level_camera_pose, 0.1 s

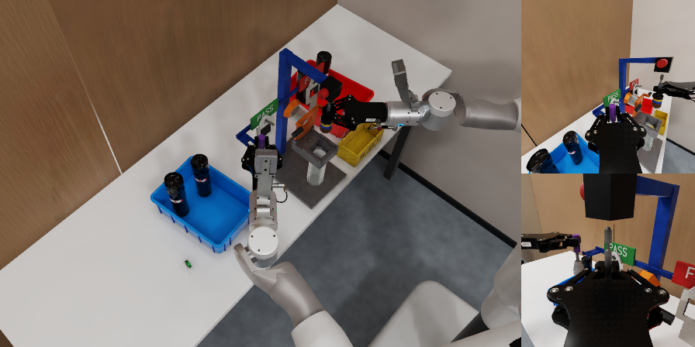R 153 882 742, -100 0 -1, -1 -1 100, 8. L 4 891 667, -1 -1 100, 100 0 1, 15. Camera 1183, 0 84 55, 100 0 0
R538720435400500499499499600008 L501723417499499600600500501015

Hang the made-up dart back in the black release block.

R538720435400500499499499600000 L498723420498498600600500502000
